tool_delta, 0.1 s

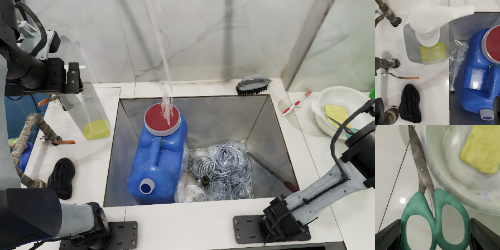R 499 597 355, -18 87 46, 93 0 37, 60. L -299 409 375, -3 90 44, 100 1 5, 98. Camera 721, 0 83 55, 100 0 0

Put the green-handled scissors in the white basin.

R553542506478495541459 L500500500
